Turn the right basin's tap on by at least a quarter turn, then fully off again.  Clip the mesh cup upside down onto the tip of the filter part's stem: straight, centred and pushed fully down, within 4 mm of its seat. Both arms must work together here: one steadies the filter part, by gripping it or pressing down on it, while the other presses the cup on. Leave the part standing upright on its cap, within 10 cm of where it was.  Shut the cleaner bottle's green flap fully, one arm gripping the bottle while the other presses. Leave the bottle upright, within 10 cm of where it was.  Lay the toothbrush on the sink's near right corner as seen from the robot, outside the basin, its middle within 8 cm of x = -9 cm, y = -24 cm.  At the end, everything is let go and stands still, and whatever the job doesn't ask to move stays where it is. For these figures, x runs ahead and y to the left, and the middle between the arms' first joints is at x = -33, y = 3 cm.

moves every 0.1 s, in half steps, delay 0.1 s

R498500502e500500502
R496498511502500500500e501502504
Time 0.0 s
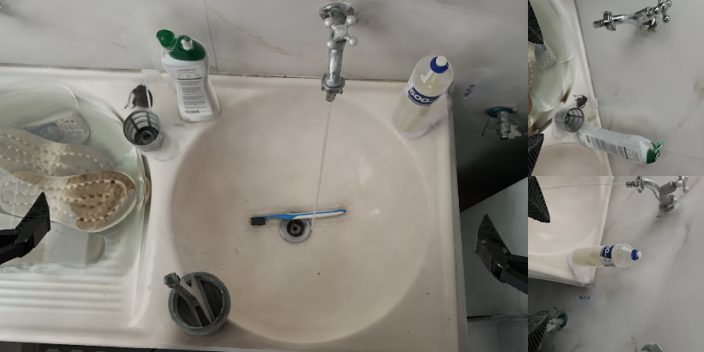C576 R582693289483558579598501520095e565683172 L417696299525559577595501468095e417683178

R491496522504500499500e501502508
R483492531508498497500e502504512
R477488542510498496500e503504516
R470486550510498498500e504506524
R465480557512498498500e505506528
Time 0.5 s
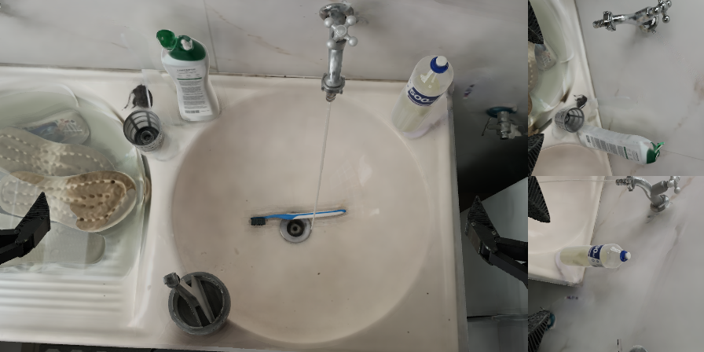C576 R578691297484554583598498520095e565684175 L417696299525559577595501468095e417683178

R458476564516498497500e505506530
R452472567516498497500e505506532
R446468566516498497500e506506536
R440460569518498499500e506506537
R436458567518500501500e505504540
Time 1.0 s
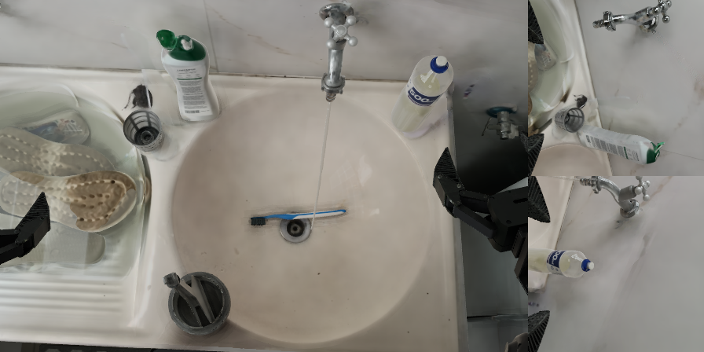C576 R567684314486541590598493519095e566686183 L417696299525559577595501468095e417683178

R434456566518502501500e505504542
R429454560518502501500e507502541
R428456555517502503500e507502541
R427456547515504504500e505500544
R430458540513504504500e505500544
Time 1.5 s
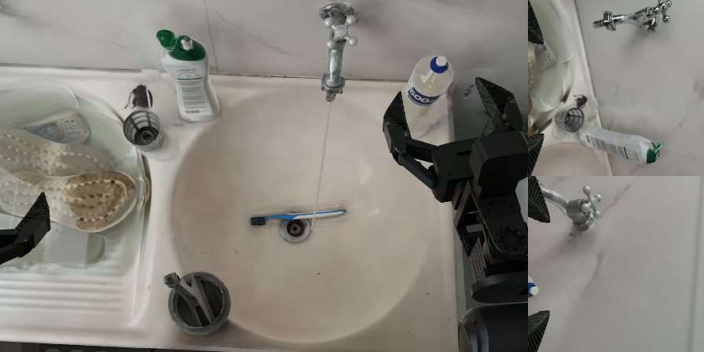C576 R551673328490527596599492512095e568686192 L417696299525559577595501468095e417683178

R429460534513504506500e507498543
R434466527511508506500e507496541
R436474519507508507500e507496541
R440478514505506505500e507494541
R447484509503508504500e507494539
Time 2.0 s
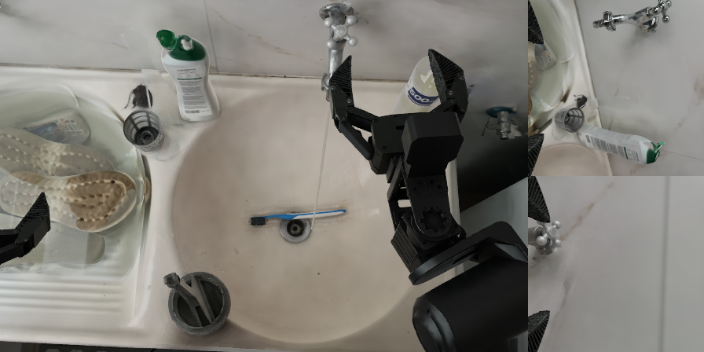C576 R536665334497519598600497504095e569685202 L417696299525559577595501468095e417683178

R452490504501508504500e506494537
R455496497501508504500e506492534
R463502494498510502500e505492532
R466510491496508501500e505492530
R474510490496508501500e505492528
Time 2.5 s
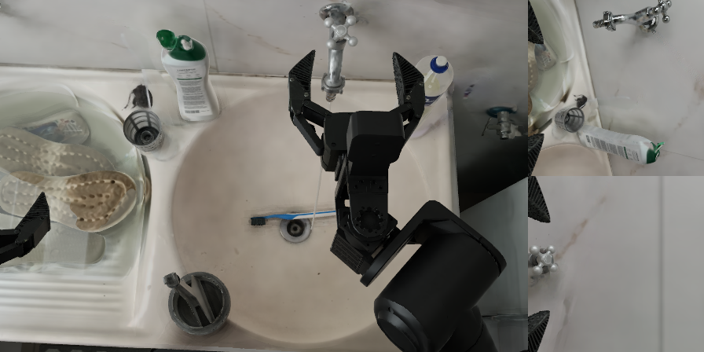C576 R526665333506520598600500494095e570684210 L417696299525559577595501468095e417683178

R480514487494510501500e504492526
R482514487494508499500e504492524
R486512488496506499500e503494520
R490510489496506499500e505494515
R492512491496506499500e502494514
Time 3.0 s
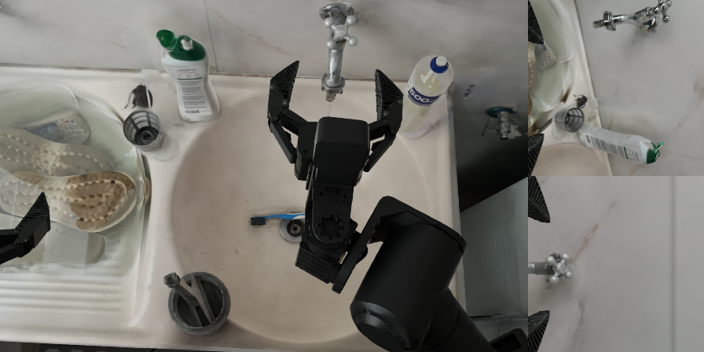C576 R523669330514525596599500486095e571682215 L417696299525559577595501468095e417683178

R495506493e502496510
R495506495498500498500e501498506
R498502498e501498504
hold
hold
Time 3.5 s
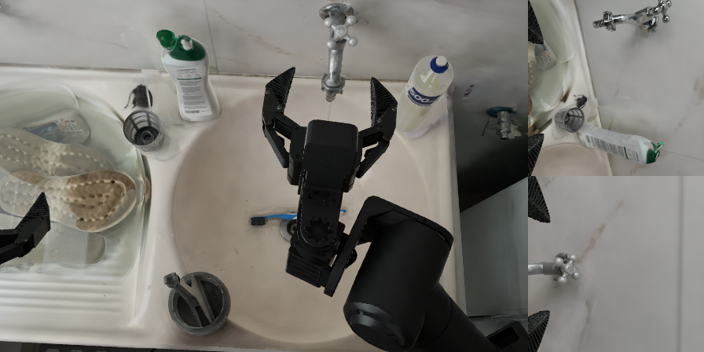C576 R523670329515527595599499484095e571682217 L417696299525559577595501468095e417683178

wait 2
R505506515508512499495
R511510529516524497495
R503518532518526497495
R504516534518526497495
R504516536518528497495
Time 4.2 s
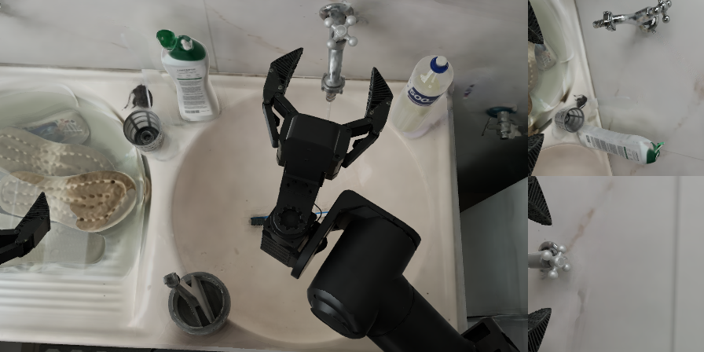C576 R526672335534513593594500465090e565683219 L417696299525559577595501468095e417683178

R504512534518526497495
R497510521510514498495
R501506518508510499495
R507502519510512500495e484492525
R505504517508512499495e484490527
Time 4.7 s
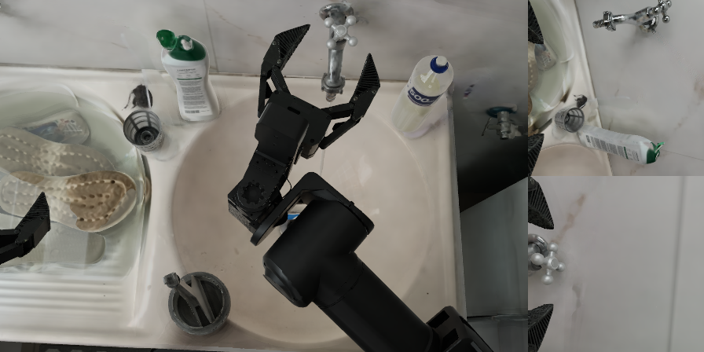C576 R528674341549503587587504451083e556682223 L417696299525559577595501468095e417683178

R503500516508510499495
R499498508504504499495
R499500506500500500495
R503498508500500500495
R506498511502500500495
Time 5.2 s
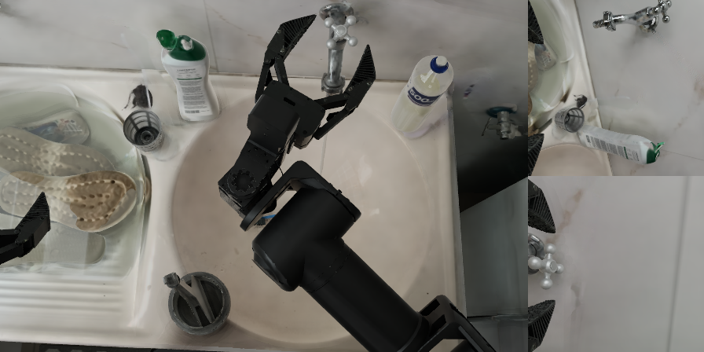C576 R528674344553500585585504447076e554681226 L417696299525559577595501468095e417683178

R508498513502500500495
R508498509500502500495
R505498505500502500495e508494511
R502500502500500500495e510496509
R500496502502498500495
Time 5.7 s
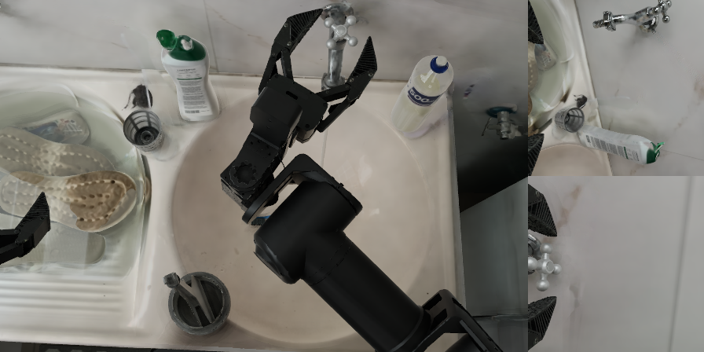C576 R529675345553500585585504447069e554680228 L417696299525559577595501468095e417683178

R500498500500500500495
R498498500500500500495
R500498500500500500495
R502498500500500500495
R502500500500500500495
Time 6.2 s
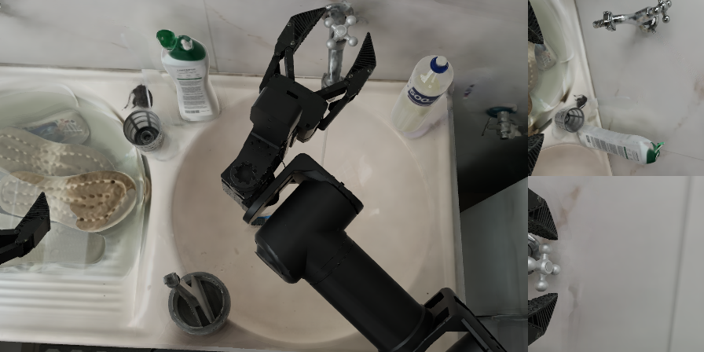C576 R529674345553500585585504447062e554680228 L417696299525559577595501468095e417683178

R500502500500500500495
R500502500500500500495
R500502500500500500495
R500500500500500500495
R500500500500500500495
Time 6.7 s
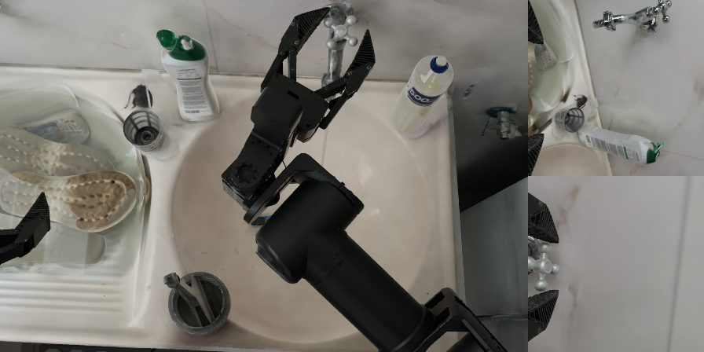C576 R529674345553500585585504447055e555680228 L417696299525559577595501468095e417683178

R500500500500500500495
R500500500500500500495
R500500500500500500495
R500500500500500500495
R500500500500500500495
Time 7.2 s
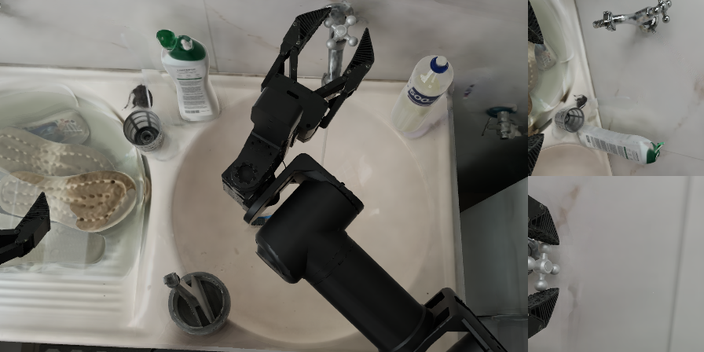C576 R529674345553500585585504447053e555680228 L417696299525559577595501468095e417683178

R500500500500500500508
hold
hold
hold
R496500503500496500500
R491500506500492500500
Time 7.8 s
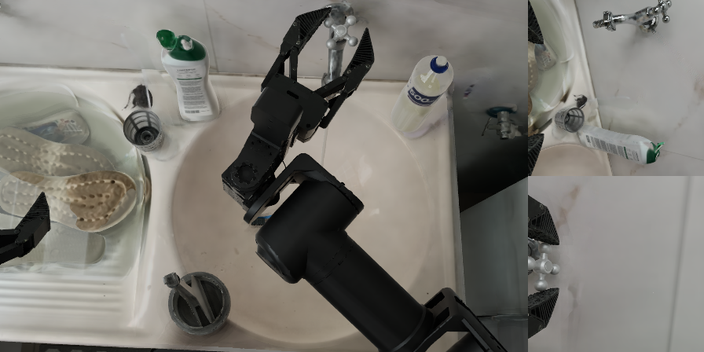C576 R529674345553499585585504447053e556680228 L417696299525559577595501468095e417683178

R487500508500484498500
R481500509500478498500
R479500506499472496500
R476500502497466494500
R474502500497460494500e582486490
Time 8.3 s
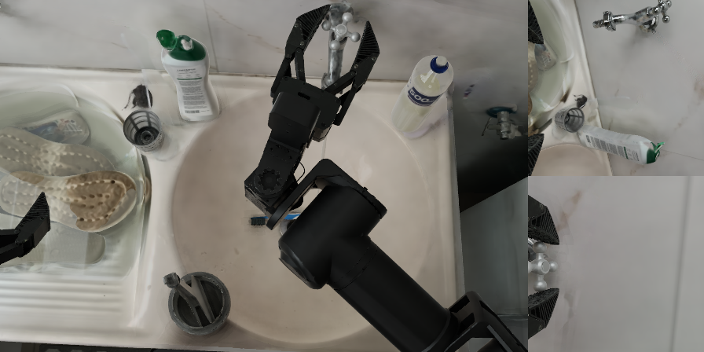C576 R529674348537499593593501463053e566679226 L417696299525559577595501468095e417683178

R471500499499458494500e585480490
R471500499499456494500
R473502496499456494500
R473502494499456494500
R474502492497456494500
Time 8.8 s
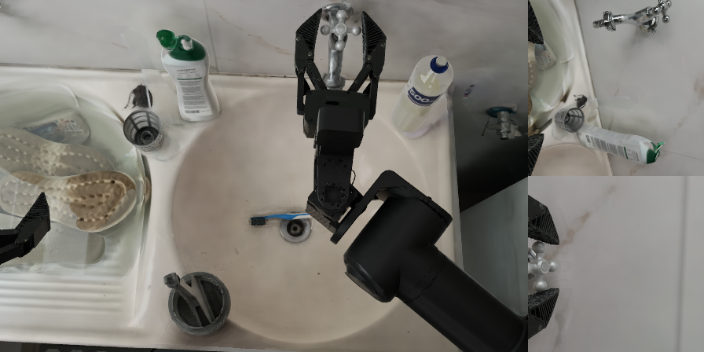C576 R526674349503498600600496497053e585673223 L417696299525559577595501468095e417683178

R474502490497458494500
R476502490497458494500
R476502490497458494500
R476502488497458494500
R478502488499458494500
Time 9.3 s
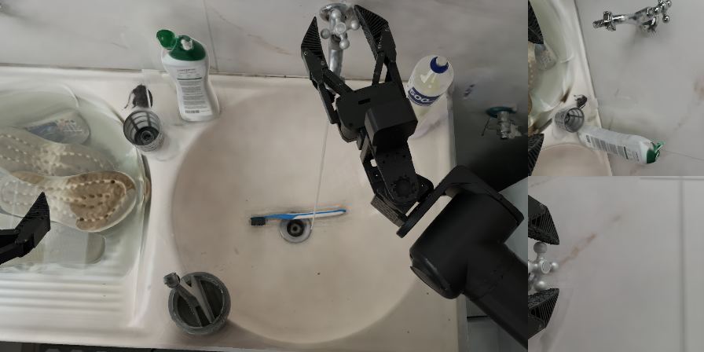C576 R523674348468502595594491532053e599665221 L417696299525559577595501468095e417683178

R478502488499458494500
R477502486497458494500
R477502486497458494500
R479502485499458496500
R479502485499458496500
